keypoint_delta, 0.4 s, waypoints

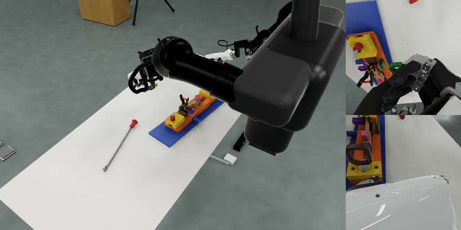R 153 739 1199, -66 58 -47, -65 -14 74, 87, tips -34 88 226, -23 191 198, -40 120 158, -60 125 150, -80 130 142. L -100 664 953, 33 89 33, -68 -2 73, 17, tips 36 129 221, 32 162 207, 41 123 159, 61 128 151, 82 134 144. Camera 841, 0 65 76, 100 0 0

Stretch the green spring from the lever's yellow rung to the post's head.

R523506504507504496497503505t500500500i500500500l500500500 L500500500511500488489500512t500500500i500500500
